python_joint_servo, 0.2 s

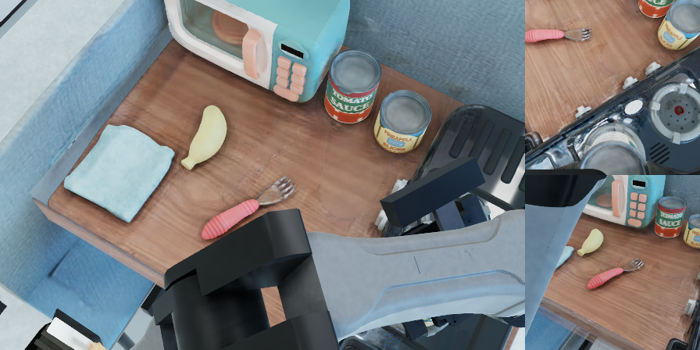R joints -45 119 98 -79 -29 -108, 292 -230 90, 23 44 -87, 87 -50 -2, 74. Camera 39 -173 823, 35 21 -91, 51 -86 0
arm.servo_j([-0.788, 2.074, 1.707, -1.374, -0.502, -1.879])
arm.gripper.move(0.074)

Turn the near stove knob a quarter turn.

arm.servo_j([-0.760, 2.053, 1.703, -1.371, -0.506, -1.847])
arm.gripper.move(0.073)
